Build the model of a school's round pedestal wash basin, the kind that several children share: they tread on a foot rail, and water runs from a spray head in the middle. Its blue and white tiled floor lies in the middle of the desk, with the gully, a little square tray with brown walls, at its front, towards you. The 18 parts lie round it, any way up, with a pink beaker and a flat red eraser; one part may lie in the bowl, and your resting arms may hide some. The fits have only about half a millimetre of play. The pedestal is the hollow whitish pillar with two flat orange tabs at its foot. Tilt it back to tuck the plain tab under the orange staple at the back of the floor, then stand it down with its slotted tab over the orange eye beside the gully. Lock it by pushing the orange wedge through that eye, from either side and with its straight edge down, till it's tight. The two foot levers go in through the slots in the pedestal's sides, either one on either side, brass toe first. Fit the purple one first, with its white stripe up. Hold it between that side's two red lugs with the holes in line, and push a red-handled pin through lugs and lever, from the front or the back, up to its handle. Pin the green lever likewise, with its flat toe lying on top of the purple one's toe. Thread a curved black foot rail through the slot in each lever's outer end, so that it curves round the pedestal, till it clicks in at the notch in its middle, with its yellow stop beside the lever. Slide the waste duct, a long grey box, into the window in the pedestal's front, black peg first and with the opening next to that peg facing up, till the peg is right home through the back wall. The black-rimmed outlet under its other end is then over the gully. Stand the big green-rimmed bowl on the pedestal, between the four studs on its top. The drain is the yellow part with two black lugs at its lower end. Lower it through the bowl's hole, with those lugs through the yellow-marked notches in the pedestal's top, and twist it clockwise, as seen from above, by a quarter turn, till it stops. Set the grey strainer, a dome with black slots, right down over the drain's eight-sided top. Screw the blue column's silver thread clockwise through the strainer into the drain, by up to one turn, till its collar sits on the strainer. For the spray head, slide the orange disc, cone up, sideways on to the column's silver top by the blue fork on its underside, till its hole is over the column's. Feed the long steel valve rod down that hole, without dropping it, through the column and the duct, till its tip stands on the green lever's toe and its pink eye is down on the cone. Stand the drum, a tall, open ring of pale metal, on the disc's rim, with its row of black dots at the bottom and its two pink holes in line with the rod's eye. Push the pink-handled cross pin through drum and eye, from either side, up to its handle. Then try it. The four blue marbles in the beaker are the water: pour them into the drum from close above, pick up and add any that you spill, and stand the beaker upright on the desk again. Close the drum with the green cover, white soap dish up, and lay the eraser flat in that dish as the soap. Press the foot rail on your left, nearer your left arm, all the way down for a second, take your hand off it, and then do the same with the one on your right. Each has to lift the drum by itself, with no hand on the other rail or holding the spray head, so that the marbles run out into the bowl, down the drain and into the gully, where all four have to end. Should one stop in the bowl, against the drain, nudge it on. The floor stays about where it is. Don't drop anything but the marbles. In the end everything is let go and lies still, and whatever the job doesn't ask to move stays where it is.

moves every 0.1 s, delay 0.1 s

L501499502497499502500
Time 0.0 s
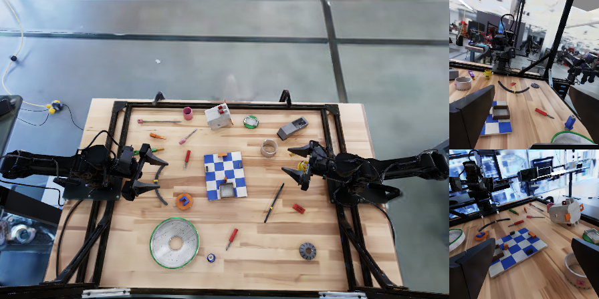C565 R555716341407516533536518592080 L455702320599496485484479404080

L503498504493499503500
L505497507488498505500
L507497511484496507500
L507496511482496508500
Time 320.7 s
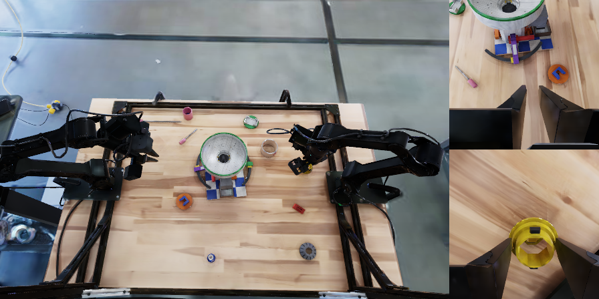C565 R583747346498600499585502552045 L447709337561579500498502400013

hold
R500500500500500500514
R500500500500500500511
R500500500500500500510
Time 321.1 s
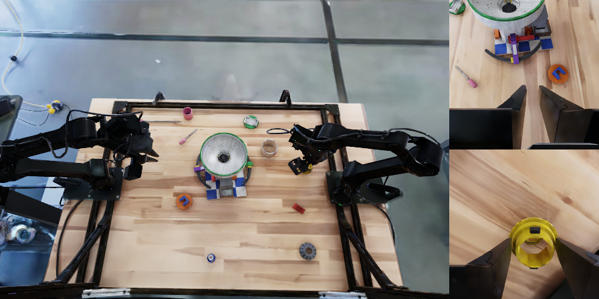C565 R583747346498600499585502552054 L447709337561579500498502400013

hold
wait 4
R500493500
R500486500
R499472500
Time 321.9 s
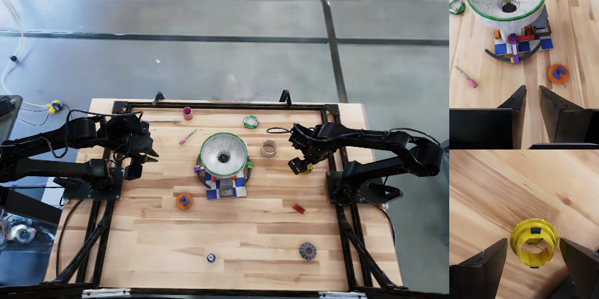C565 R582745346498600499585502552054 L447709337561579500498502400013

R500463499
R501475499
R501492500
hold
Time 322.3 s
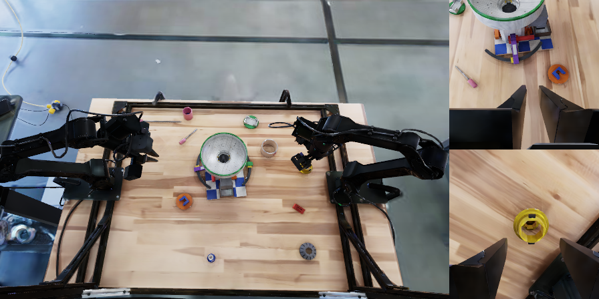C565 R582735346498600499585502552054 L447709337561579500498502400013

hold
hold
R501503499
R501507500
R501509500
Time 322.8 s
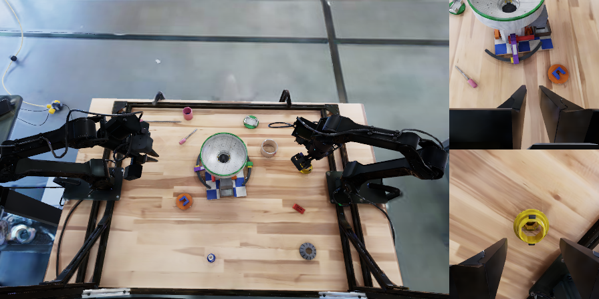C565 R583737346499600499585502552055 L447709337561579500498502400013

R500509500
R500508500
R500506500
R500505500
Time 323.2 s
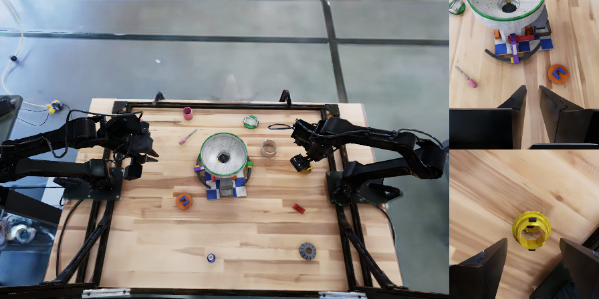C565 R583740346498600499585502552055 L447709337561579500498502400013

R500505500
R500506500
R500506500
R500503500
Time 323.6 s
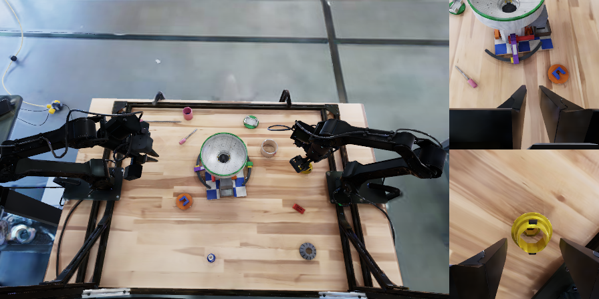C565 R583742346498600499585502552055 L447709337561579500498502400013

R500503500
R500504501
R500504501
R500504500
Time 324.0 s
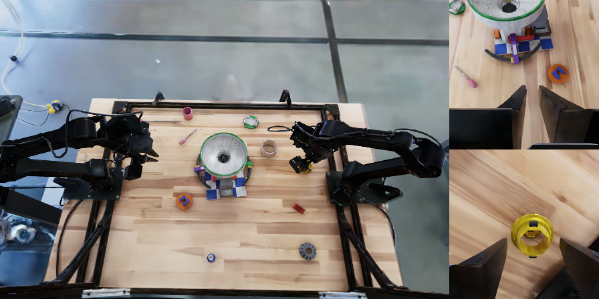C565 R583743346498600499585502552055 L447709337561579500498502400013

R500504500
R499504500
R499504500
R500505500
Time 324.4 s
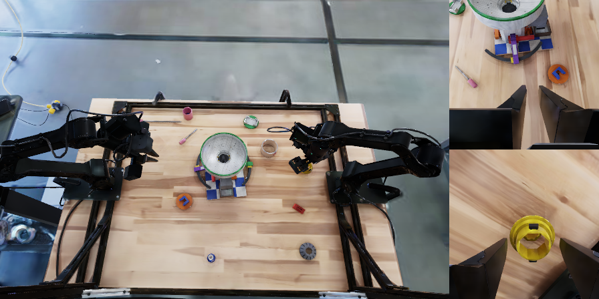C565 R583745346498600499585502552055 L447709337561579500498502400013

R500505500
R500503500
R500501500500500500460
R500500500500500500460
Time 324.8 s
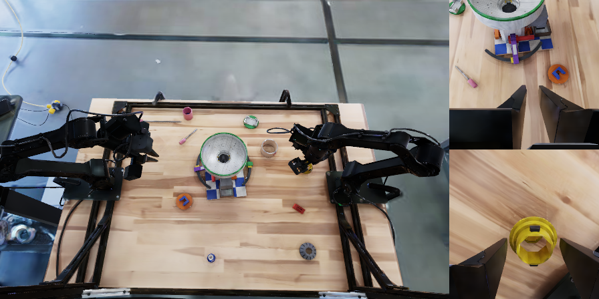C565 R583746346498600499585502552043 L447709337561579500498502400013

R500500500500500500460
R500500501500500500463
R500500501500500500463
R500500500500500500463
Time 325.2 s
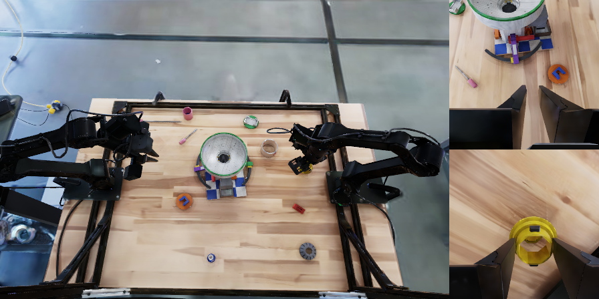C565 R583746346499600499585502552037 L447709337561579500498502400013

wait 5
R500495500 L503499501498498498533
R500490500 L507497501496495496533
R498486501500500501490 L509496502495494495522
R497485501500500502490 L509496502495495495505
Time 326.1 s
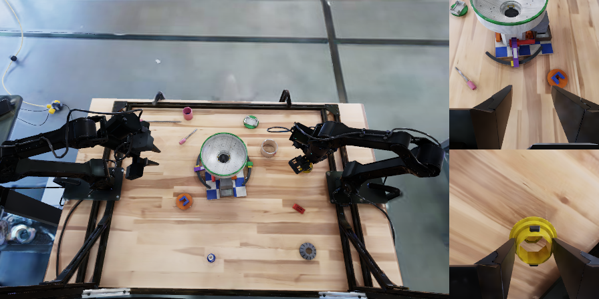C565 R583743346499600499585502552037 L449708337565576500504497400045

R497485501500500503490 L508497502495495495500
R497484502501500503490 L509497501496495496500
R497487501 L507497502496495496500
R494489502501499504490 L508497503496495496500
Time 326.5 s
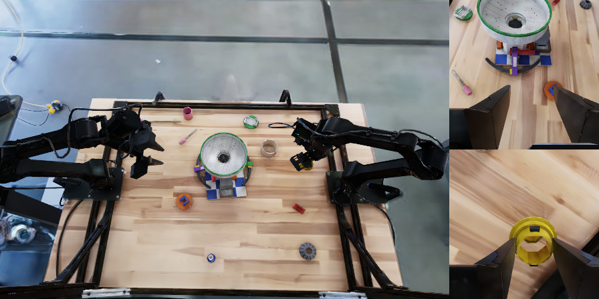C565 R582738347496600500585504552037 L452707338569572500510491401046

R490490504501498508490 L510497504496494495500
R489489505501498510490 L512496503495494494500
R488489504501499509490 L511496504495494495500
R488490503502499509490 L511496504495494495500
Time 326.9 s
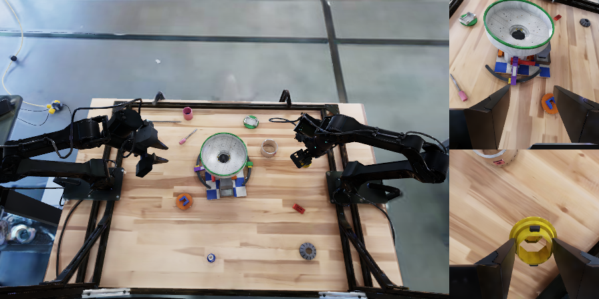C565 R578734349485599501583512554037 L457705339574567502517484403046

R488489503502499511490 L512496504495493494500
R489489504502499511490 L514496505495493493500
R490491503501499509490 L511497505495494495500
R489491502501499509490 L511497505495494495500
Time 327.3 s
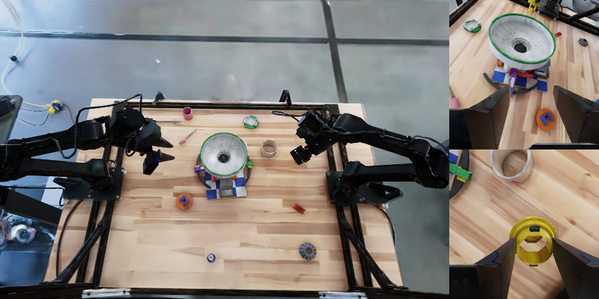C565 R574730350472596504580521555037 L462703341579561504524476406046

R489490502501499510490 L513496505495494494500
R489490503502499511490 L514496505495493494500
R491491502501499509490 L511497505496493495500
R490491501501499509490 L511497505496493495500
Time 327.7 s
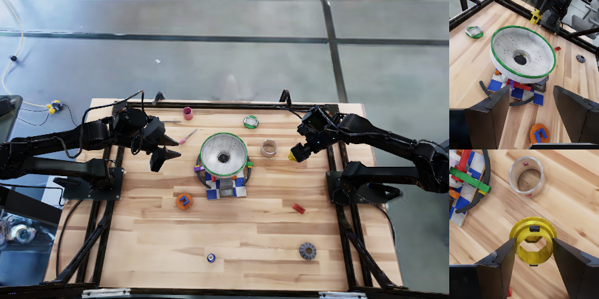C565 R570727351459591506576531557037 L467701343583555508530467410046

R489490502501500511490 L512496505495493494500
R489490503502500511490 L514496505495493494500
R491491502501500509490 L511497505495494495500
R490491502501499509490 L511497504495494495500
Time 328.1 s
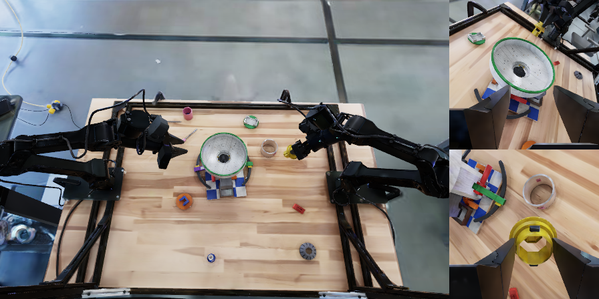C565 R566723352447585508571539558037 L472700345586549512535459416046

R489490502501499511490 L512496505495493494500
R488490502502499512490 L513496505495493493500
R491492502502499509490 L510497505496494495500
R491492503501500509490 L510497504495494495500
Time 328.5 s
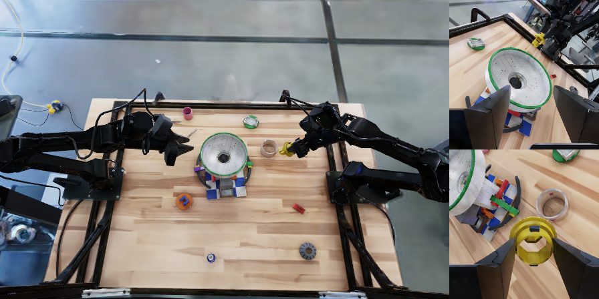C565 R561720353436576509565547560037 L476698346589543517539451422046

R489490503501500510490 L512496504495494494500
R488488502501499511490 L513496505494493493500
R491491502501499509490 L510497504495494495500
R490491503502499509490 L510496504496494495500
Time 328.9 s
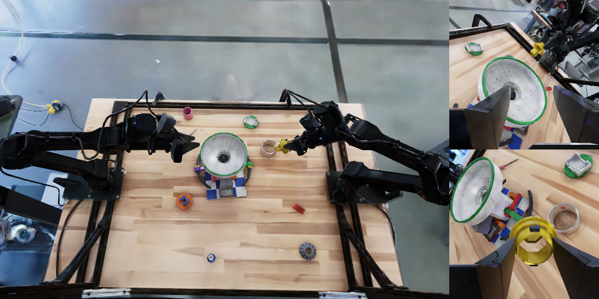C565 R557716355426567510557554561037 L481696348590538522541442429046

R489490503501499509490 L511495504495494494500
R488488503501499511490 L512494504494493493500
R490490503501499510490 L510495504495494494500
R490490503502499509490 L509496504496494495500
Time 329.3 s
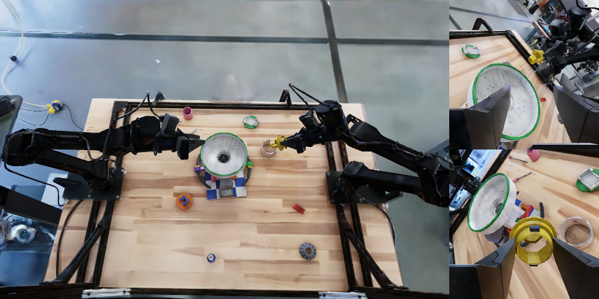C565 R553713356418556511549560563037 L485695349591532527542435437046

R490489503502499509490 L510496504495494495500
R490489503502499510490 L510494503494494494500
R490490503501499510490 L510495504495494494500
R490489503501499509490 L510496503495494494500
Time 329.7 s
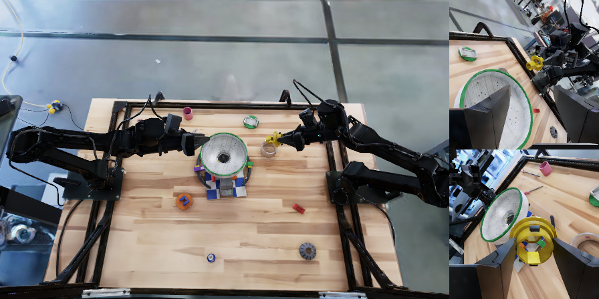C565 R549709358411545511540564566037 L489693351590528532542428445046

R489489504502499509490 L510496503495494494500
R489489504502499510490 L509495503495494494500
R489489504502499510490 L509495503495494494500
R490489503502498509490 L510494503495495494500
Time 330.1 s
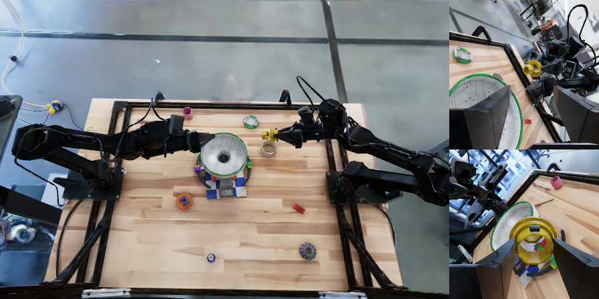C565 R545704360406532512531566568037 L493691352589523538540421453046

R490489504502498509490 L510496504495494494500
R490488504502499510490 L510496504495494494500
R489488503501499510490 L510495504494494494500
R489489503501499509490 L511495503494494494500
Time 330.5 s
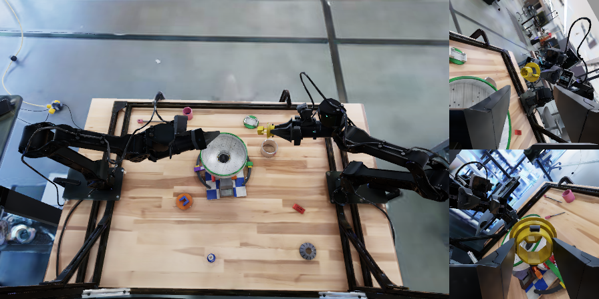C565 R541700361403520511521568571037 L497690353588519544537415463046

R489490503502499509490 L511495504494493494500
R490489504502499510490 L511495504495493493500
R491490503501499508490 L509496504495494494500
R492490502501499508490 L509496503496495495500
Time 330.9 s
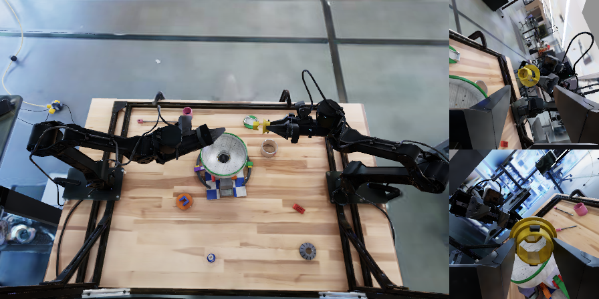C565 R537696363401507510512568573037 L501688354585515551533410472046

R492491502501499508490 L509495503496495495500
R492492502501499508490 L509497503496496495500
R493493502501499506490 L508497503496496496500
R495494501501499505490 L506498502497497497500
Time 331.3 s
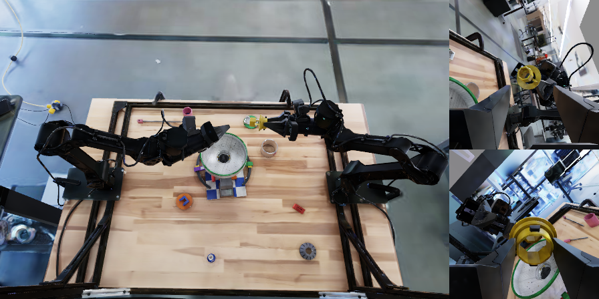C565 R534693364400497509504567574037 L505687355583513555529407479046

R495494501501500505490 L505498503498496497500
R495494501501500506490 L505498502498497497500
R495495501500500506490 L505498502497497497500
R496496501500499505490 L505498502498497498500
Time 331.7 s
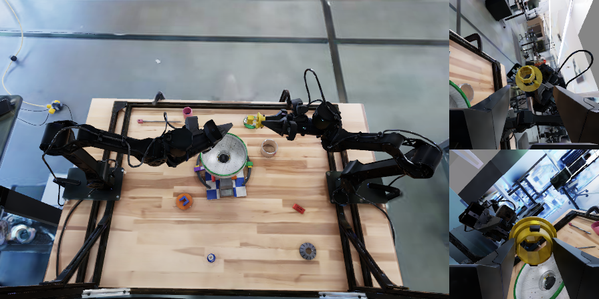C565 R532691364401489508499566575037 L507686356581512558526405483046

R496496500500499504490 L505499502498497498500
R496496500500499504490 L504499501498498498500
R497496501500500504490 L504498502
R497497501500500504490 L504499502498498498500
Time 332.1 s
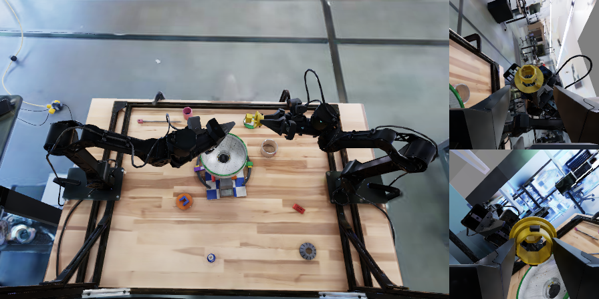C565 R531690365402484508495566575037 L509686357579511560524404486046

R497498500500500503490 L504499502498497498500
R497497500501500503490 L504498502498498498500
R497497500500500503490 L504499502499498498500
R498497500 L504498502499498498500
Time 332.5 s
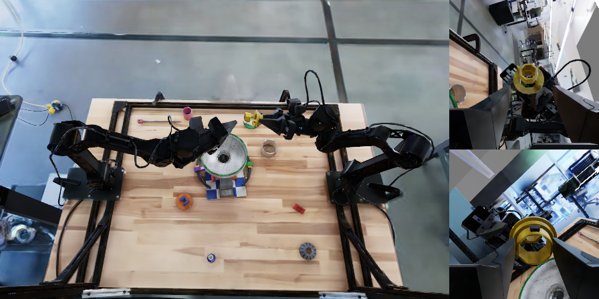C565 R529689365402480508492565576037 L510685358578511562522403489046

L504499501498498498500
L504498502498498498500
L503499502
hold
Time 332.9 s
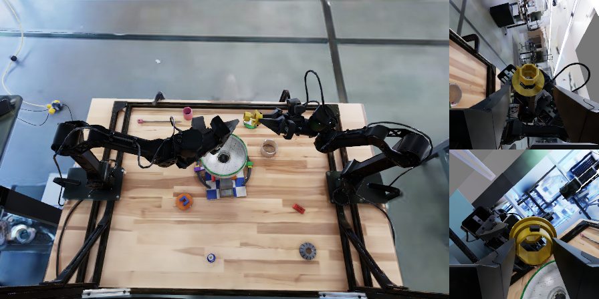C565 R529689365403479508492565575037 L512685358576510564520402492046

hold
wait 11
L502501502500499500500
L504501505
L507502508499499499500
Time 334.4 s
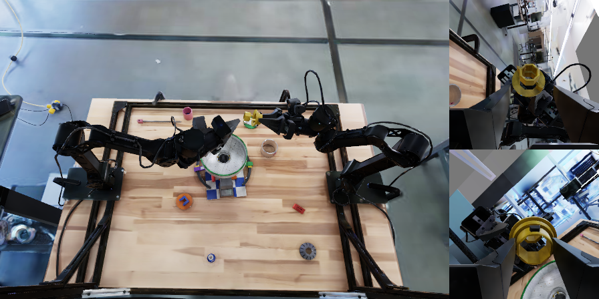C565 R529688365403479508492565575037 L513685359575511565521403492046

L509501510
L509500510499500498500
L509500509
L508500508
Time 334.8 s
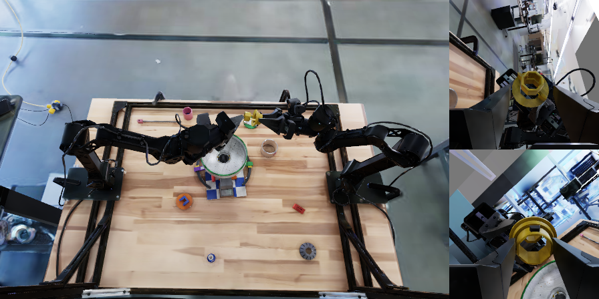C565 R529688365403479508492565575037 L516686363575510565519402493046

L507500506
L504499504
L504501504
L504500505
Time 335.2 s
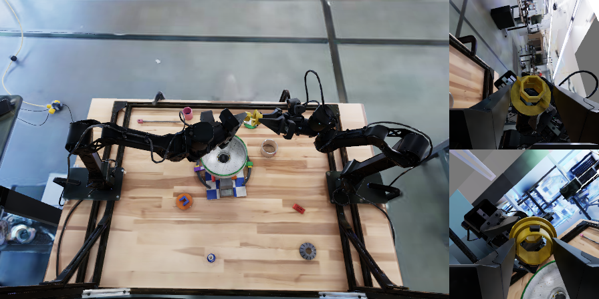C565 R529688365403479508492565575037 L518686365575510565519402493046

L504499503
L503499503
L504500502
L503499502
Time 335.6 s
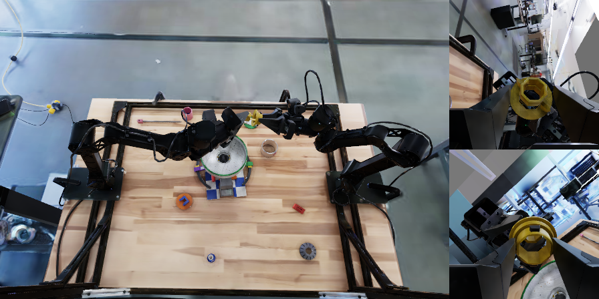C565 R529688365403479508492565575037 L520687366575510565519402494046

L503499503
L503499504
L502499502500500500460
L501499500500500500460
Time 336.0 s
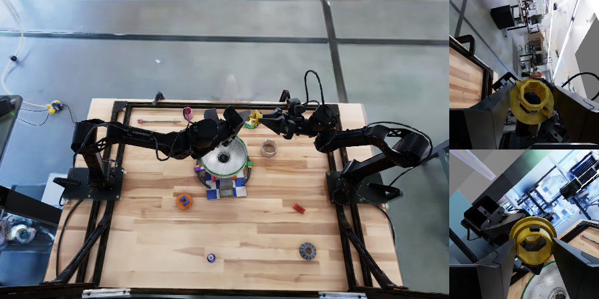C565 R529688365403479508492565575037 L521686367575510565519402494034

L500500500500500500467
L500500500500500500473
L500500500500500500473
L500500500500500500473
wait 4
R500500500500500500514
R500500500500499500508
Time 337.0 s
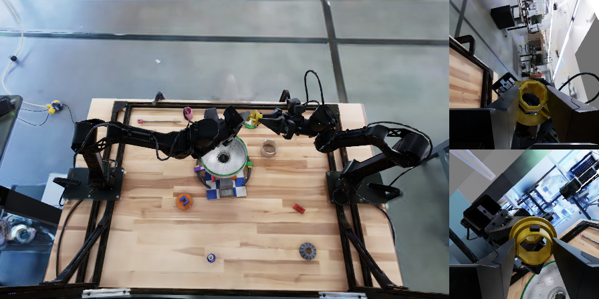C565 R529689365403479508492565575037 L521686367575510565519402494028

R500500500500500500507
hold
hold
hold
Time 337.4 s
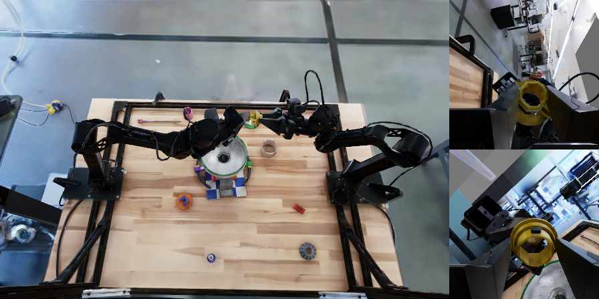C565 R529688365403479508492565575045 L521686367575510565519402494028

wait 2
R504501500
R507502499
R510503499
R511503500
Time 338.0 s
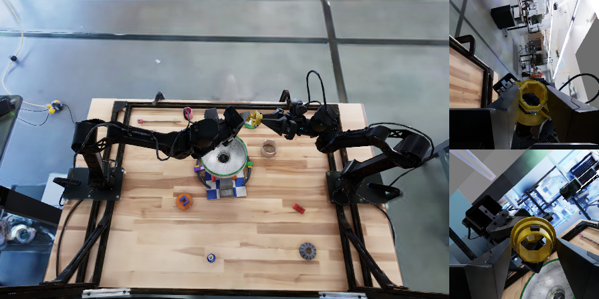C565 R531689365403479508492565576045 L521686367575510565519402494028

R510502500
R506502499
R505502499
R507502500
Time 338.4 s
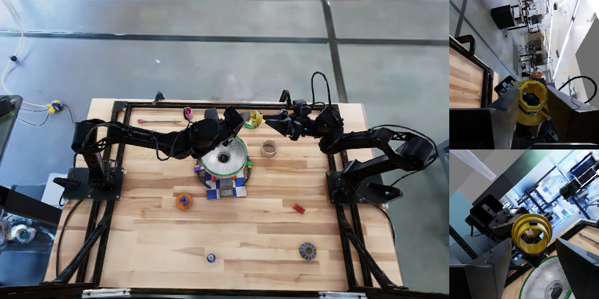C565 R534690364403479508492565576045 L521686367575510565519402494028

R508502500
R506501500
R505502499
R505501500
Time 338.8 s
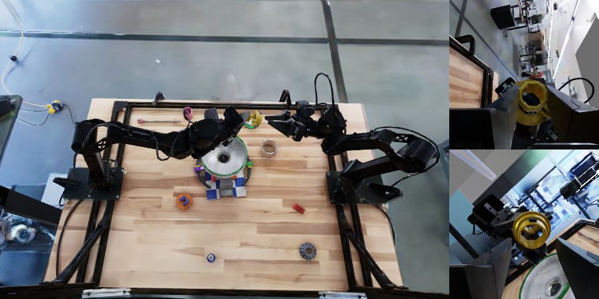C565 R537690364403479508492565576045 L521686367575510565519402494028

R505502500
R504501500
R505501500
R505501500
